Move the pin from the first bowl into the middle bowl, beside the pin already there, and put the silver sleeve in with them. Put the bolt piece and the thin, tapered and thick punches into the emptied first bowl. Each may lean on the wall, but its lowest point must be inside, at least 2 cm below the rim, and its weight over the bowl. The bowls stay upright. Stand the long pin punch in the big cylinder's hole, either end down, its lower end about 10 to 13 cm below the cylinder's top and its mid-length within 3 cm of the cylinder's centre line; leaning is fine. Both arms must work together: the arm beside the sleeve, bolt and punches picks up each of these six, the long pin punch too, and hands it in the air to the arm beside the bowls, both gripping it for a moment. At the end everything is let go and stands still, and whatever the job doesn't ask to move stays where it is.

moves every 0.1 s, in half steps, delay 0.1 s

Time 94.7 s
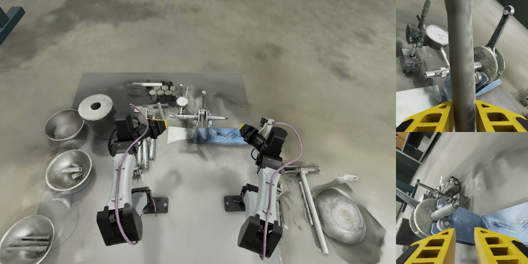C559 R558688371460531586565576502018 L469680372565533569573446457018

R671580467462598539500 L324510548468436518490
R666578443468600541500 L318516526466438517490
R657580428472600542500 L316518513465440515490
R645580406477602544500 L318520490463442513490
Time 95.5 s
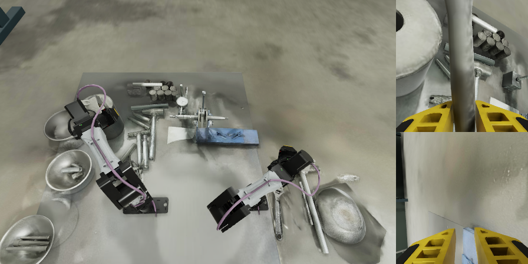C559 R612709349541553574496582444018 L408685380509562578585454527018

R569578336496608543500 L342532410458452501490
R546574328499610541500 L354534392457454496490
R529574323501612540500 L361534382458454494490
R509572336504604537500 L377536370459456491490
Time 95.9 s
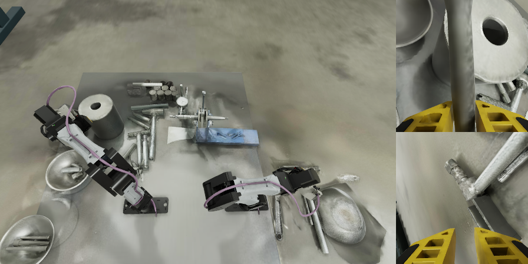C559 R625718322565563542451577459018 L379689368489574566573461556018

R497574349505596533500 L386538360458458488490
R502572390504572524500 L402540348459460484490
R511574424503552519500 L412540340459462482490
R520562458501532511500 L431540331460462478490
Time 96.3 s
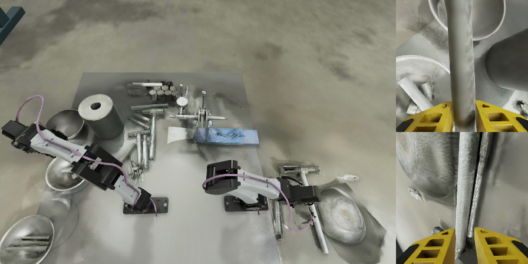C559 R627729300568573511428569490018 L357695347478584549556470577018

R528542475500520500500 L442540328461464477490
R523516484499512496500 L460540323462464473490
R518498488498508491500 L472542318463466469490
R509494490497506495500 L492542313466466466490
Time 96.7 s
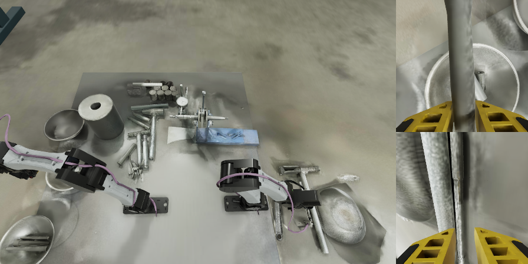C559 R629737297565576506424565498018 L343701320476592531536479591018

R500500492 L505542312469468462490
R496504493 L525542314472468461490
R493506494 L539542318472470459490
R495506496 L555538335476474458490
